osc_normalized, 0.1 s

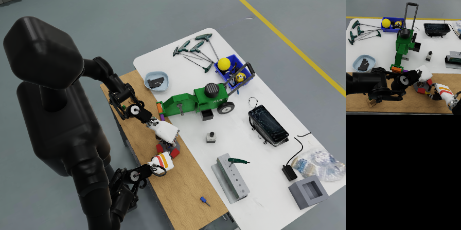R 278 -110 38, 18 74 -65, 97 -24 0, 19, tips -40 130 184, -44 173 203, -47 126 145, -65 132 133, -87 137 128. L 334 -89 58, -10 -26 -96, 61 -78 14, 24, tips 36 108 196, 39 168 208, 41 119 149, 61 124 139, 84 127 136. Camera 92 -569 1270, 24 44 -86, 87 -49 0

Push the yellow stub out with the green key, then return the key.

[0.046, -0.047, 0.044, -0.061, -0.013, 0.068, 0.46, 0.000, 0.000, 0.000, 0.000, 0.000, 0.000, 0.000, 0.000, 0.000, 0.000, 0.000, 0.000, 0.000, 0.000, 0.000, 0.000, 0.000, 0.000, 0.000, 0.000, 0.000, 1.00, 0.000, 0.000, 0.000, 0.000, 0.000, 0.000, 0.000, 0.000, 0.000, 0.000, 0.000, 0.000, 0.000, 0.000, 0.000]
